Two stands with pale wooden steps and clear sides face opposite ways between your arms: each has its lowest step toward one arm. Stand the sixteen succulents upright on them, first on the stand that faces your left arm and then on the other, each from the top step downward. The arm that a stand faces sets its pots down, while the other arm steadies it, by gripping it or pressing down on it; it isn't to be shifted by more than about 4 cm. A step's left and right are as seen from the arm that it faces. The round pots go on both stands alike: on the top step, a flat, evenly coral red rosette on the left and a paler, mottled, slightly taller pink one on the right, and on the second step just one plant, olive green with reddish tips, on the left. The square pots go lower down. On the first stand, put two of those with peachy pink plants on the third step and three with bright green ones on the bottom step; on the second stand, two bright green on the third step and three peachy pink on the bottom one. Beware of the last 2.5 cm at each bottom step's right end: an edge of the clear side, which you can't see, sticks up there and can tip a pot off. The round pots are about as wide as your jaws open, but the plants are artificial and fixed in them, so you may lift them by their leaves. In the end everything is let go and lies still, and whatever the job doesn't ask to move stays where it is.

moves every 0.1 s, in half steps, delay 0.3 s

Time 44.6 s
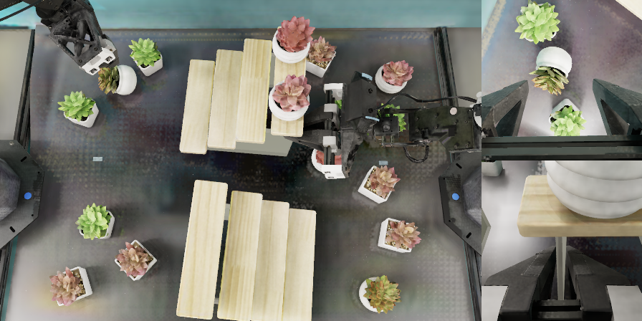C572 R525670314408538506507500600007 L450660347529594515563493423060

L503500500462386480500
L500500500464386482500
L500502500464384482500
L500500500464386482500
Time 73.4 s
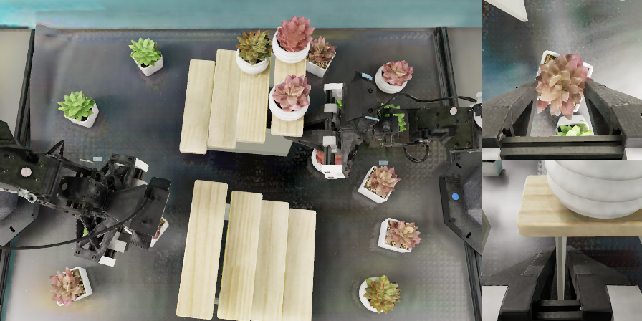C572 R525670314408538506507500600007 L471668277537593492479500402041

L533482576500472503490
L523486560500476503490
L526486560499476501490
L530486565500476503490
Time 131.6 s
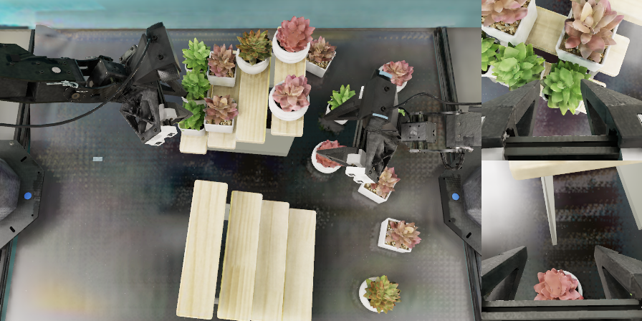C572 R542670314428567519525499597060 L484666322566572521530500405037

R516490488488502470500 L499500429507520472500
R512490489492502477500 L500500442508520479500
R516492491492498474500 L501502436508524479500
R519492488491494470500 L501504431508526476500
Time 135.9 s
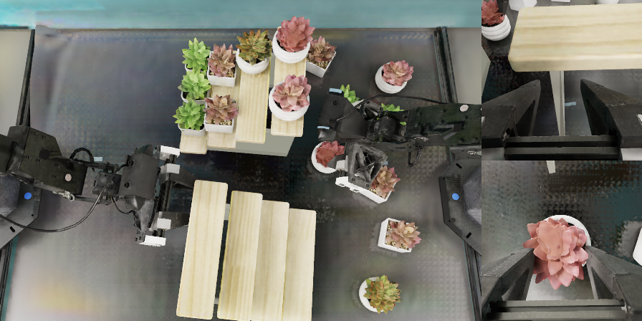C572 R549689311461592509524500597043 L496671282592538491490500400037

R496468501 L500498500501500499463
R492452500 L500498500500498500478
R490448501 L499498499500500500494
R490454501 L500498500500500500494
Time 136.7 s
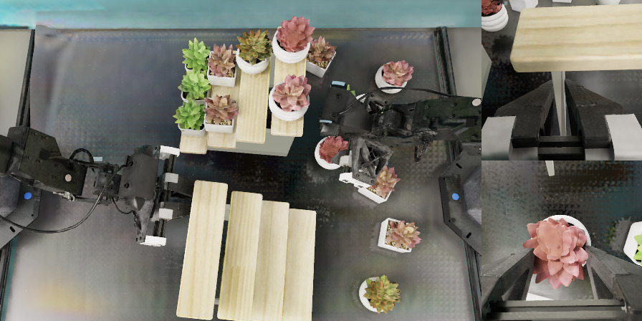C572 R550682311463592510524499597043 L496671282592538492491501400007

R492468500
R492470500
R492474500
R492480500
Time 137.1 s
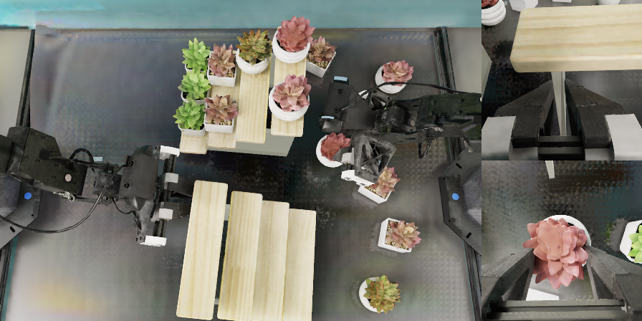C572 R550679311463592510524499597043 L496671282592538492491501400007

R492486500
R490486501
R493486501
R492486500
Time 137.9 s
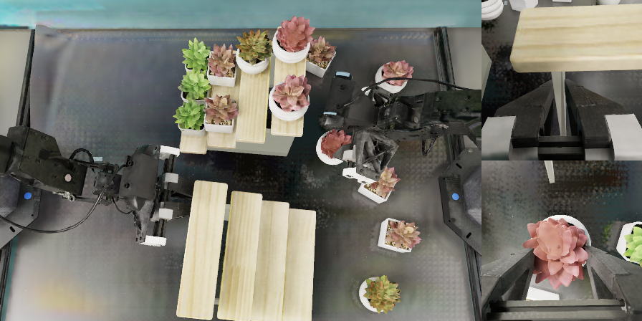C572 R549676312461592510524499597043 L496671282592538492491501400007

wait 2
R491480484500498500490
R481458471500496500490
R459438442500490500490
R443428422500486500490
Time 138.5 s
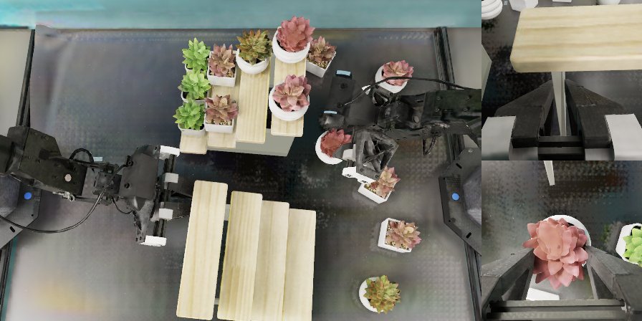C572 R549675312461592510525500597043 L496671282592538492491501400007

R440436422500486500490
R447452432501488499490
R454460442501490499490
R467474459501492499490
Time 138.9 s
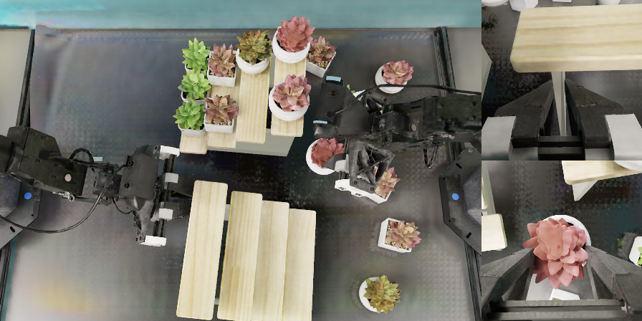C572 R540663300460591507519500598043 L496671282592538492491501400007

R466474458501492499490
R458472455501492499490
R451466442501490499490
R463476455500492500490
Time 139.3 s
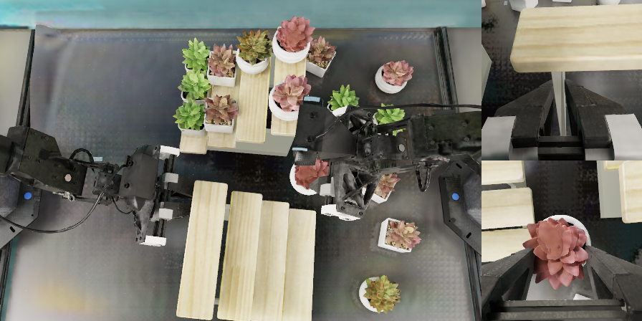C572 R533657292460591506515500599043 L496671282592538492491501400007

R465476456501492499490
R458472452501492499490
R451466442503490500490
R463476455501492501490
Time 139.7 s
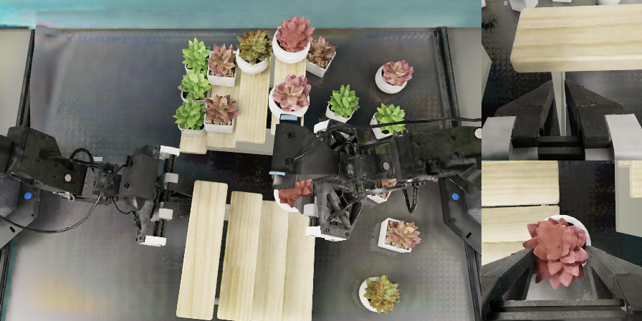C572 R526651284460592504511500599043 L496671282592538492491501400007

R462476456501492501490
R456474453500492500490
R448470445500492500490
R463478455500492500490
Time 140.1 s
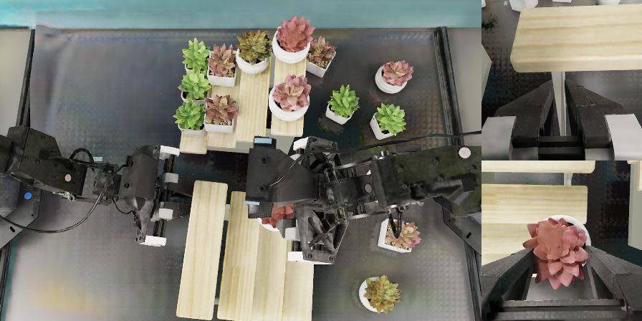C572 R519647276460591503506500600043 L496671282592538492491501400007

R461478452500492500490
R454476450500492500490
R445472442501492501490
R462478453501494501490
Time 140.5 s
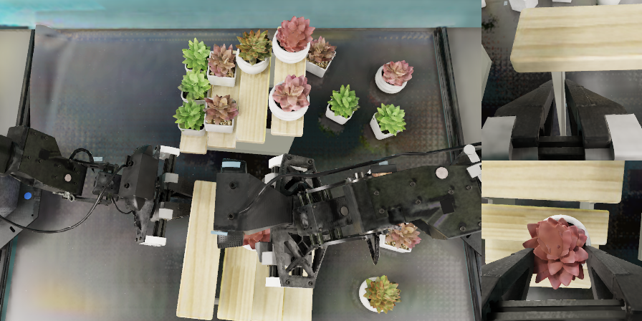C572 R511642268460592501503500600043 L496671282592538492491501400007

R463484455
R459486459501496501490
R457486460
R464486465
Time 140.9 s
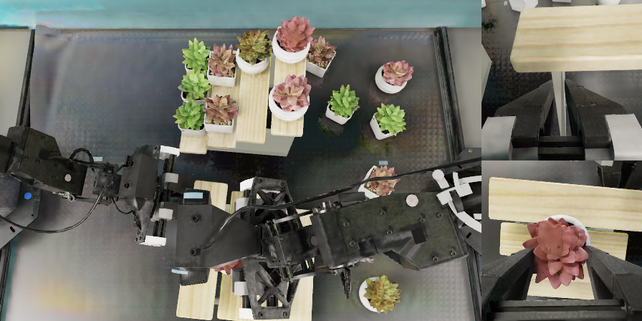C572 R503639259460592500500500600043 L496671282592538492491501400007

R477490475
R484496482
R485502487
R486504488
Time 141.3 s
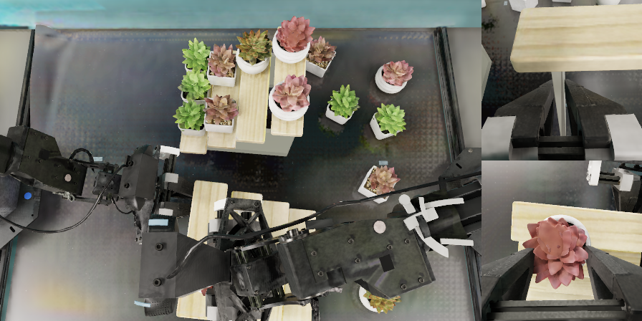C572 R496638254460592500498500600043 L496671282592538492491501400007

R488502490
R493502490
R496506493
R496506496
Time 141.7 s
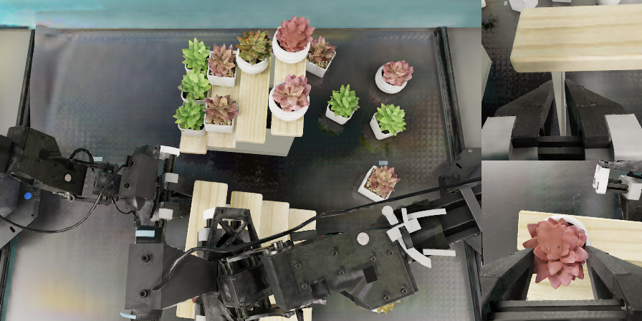C572 R494640252460592500498500600043 L496671282592538492491501400007

R499510496
R503508497
R504506499
R504504499
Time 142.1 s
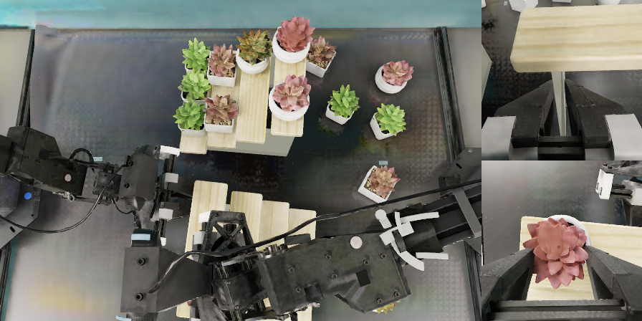C572 R492641251459591499498500600043 L496671282592538492491501400007

R504502499
R504502499
R504502502
R504502499
R503498497
R503494500
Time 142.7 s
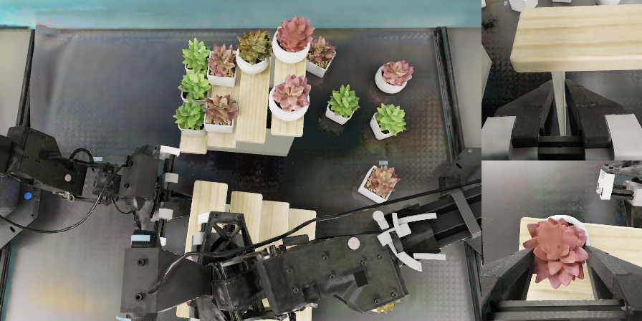C572 R492642252459591500498500600043 L496671282592538492491501400007

R501494501
R501496501
R500492500
R500494500
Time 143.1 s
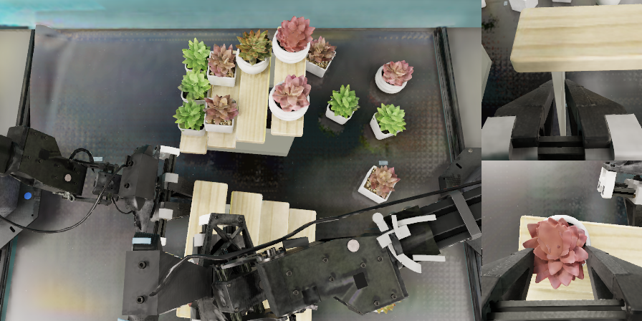C572 R493643251460592500498499600043 L496671282592538492491501400007

R501494501
R501494501
R501494501
hold
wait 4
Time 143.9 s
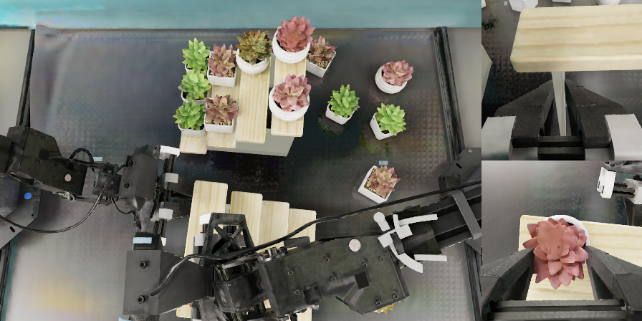C572 R493642251459591500498499600043 L496671282592538492491501400007

hold
R499506499
R496512493
R497514494500498500514
R499512496499500499509
R500510494500500497507
R500508497
R497508497
R497508497
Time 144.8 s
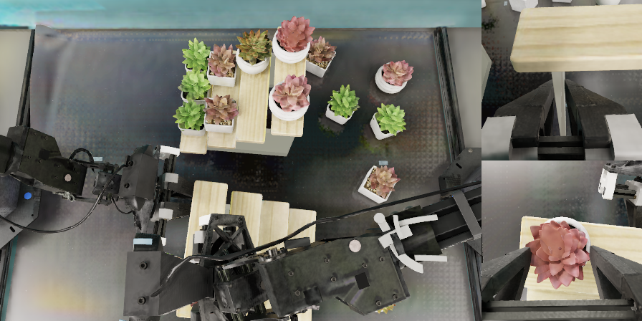C572 R493643251459591499498500600051 L496671282592538492491501400007

R504476496
R511444498
R529452519
R547472541
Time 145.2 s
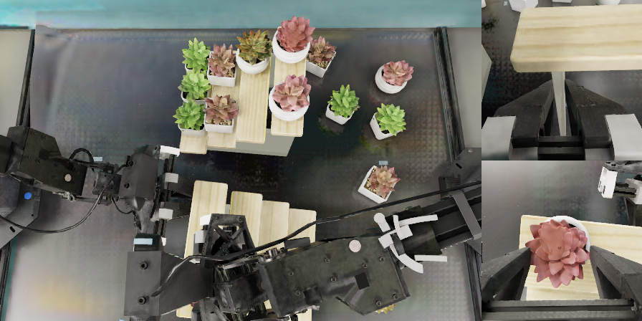C572 R493642251460592500498499600051 L496671282592538492491501400007

R541488541
R539502554500500500510
R547514562500500497510
R554518570500500497506
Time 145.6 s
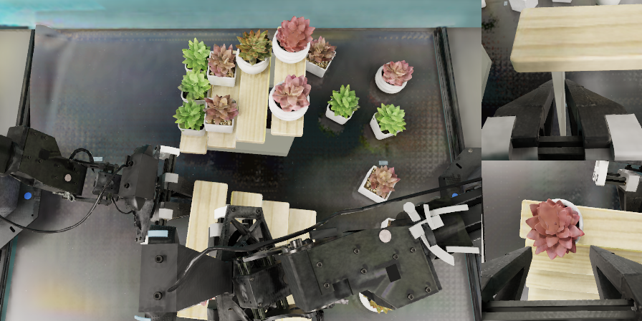C572 R500636254460591499497500600051 L496671282592538492491501400007

R539514554
R541518552
R548522557
R554522567
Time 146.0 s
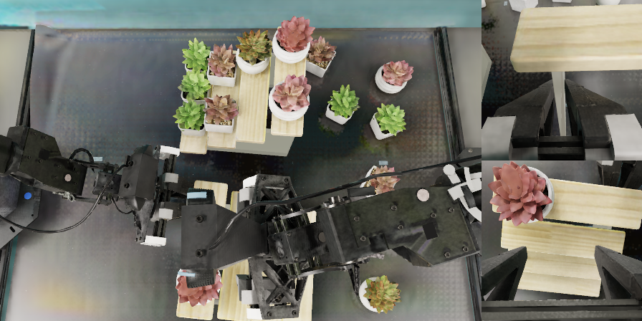C572 R507637263460592499497500600060 L496671282592538492491501400007

R538520552
R539522551
R546528552500500494500
R553528563
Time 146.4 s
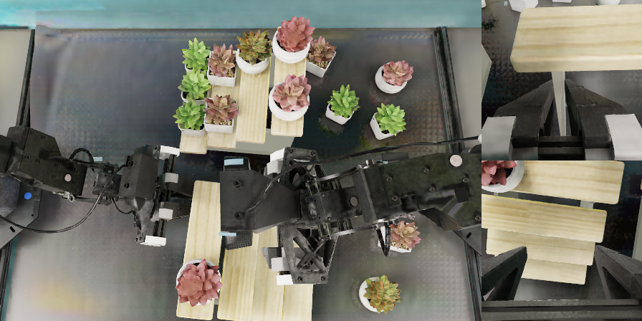C572 R515639272460591499496500600060 L496671282592538492491501400007

R541526552
R541526552
R548532554
R553532563
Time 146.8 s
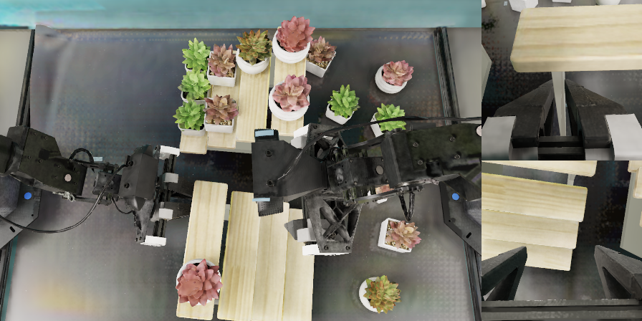C572 R523641281460592499496500600060 L496671282592538492491501400007

R539528551500502494500
R541528549499502493500
R548532551499500493500
R555536561499502493500
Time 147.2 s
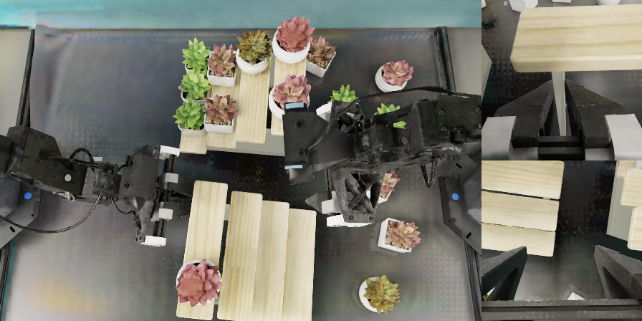C572 R531644289460592499496499600060 L496671282592538492491501400007

R539530548
R541532547497502494500
R549536550499500493500
R555538561497502494500
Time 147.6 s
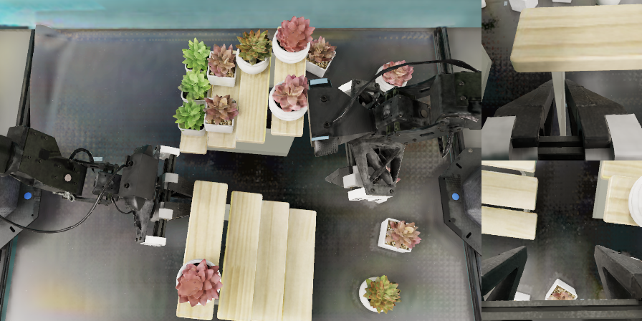C572 R539647298462592499495499600060 L496671282592538492491501400007

R540532542497504494500
R540532542496504493500
R545536545496500493500
R556540560497502491500
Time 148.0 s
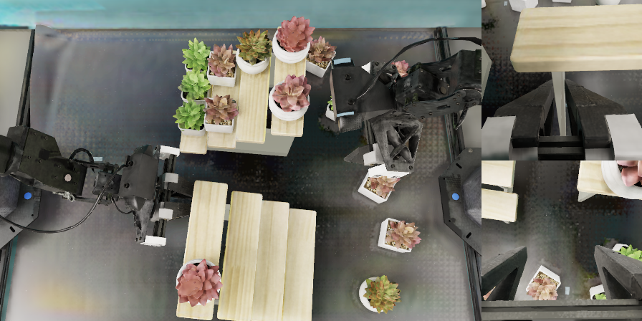C572 R547650307462592499495499600060 L496671282592538492491501400007

R542532545496504493500
R544534541496504493500
R549538544495500494500
R558540556493502493500
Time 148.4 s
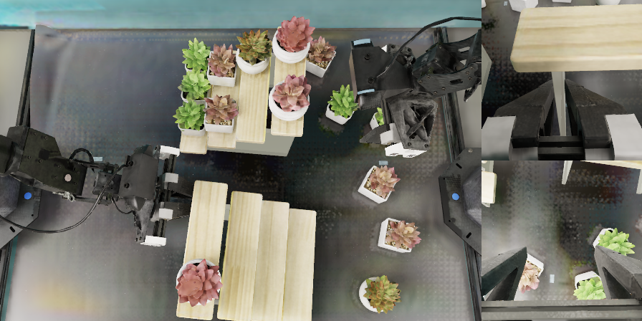C572 R554652315463593500494498600060 L496671282592538492491501400007

R542534542493504493500
R543534540493504493500
R548538543493500493500
R558540556493504493500
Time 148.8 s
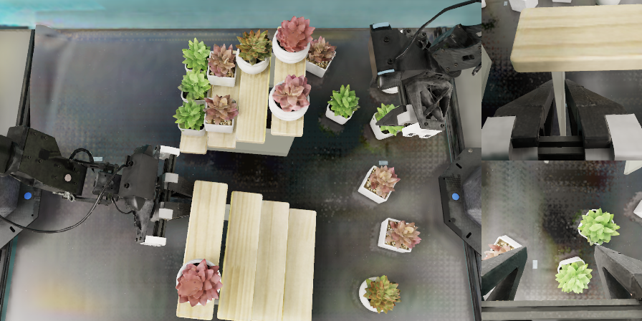C572 R562656323464593500494498600060 L496671282592538492491501400007

R545536540492506494500
R544540535490504495500
R547542541490500495500
R556544554492504494500
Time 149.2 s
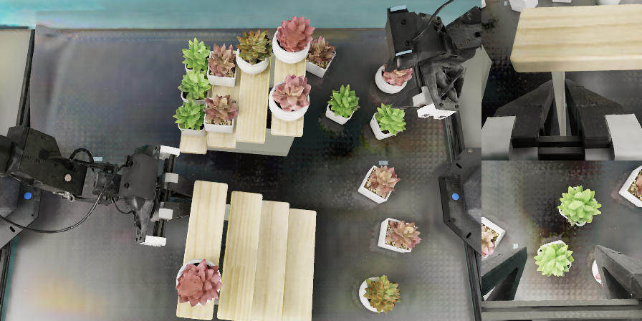C572 R570658332465594501494497600060 L496671282592538492491501400007

R543538537490504495500
R540538534490504495500
R543540540490500495500
R551540548490502495500
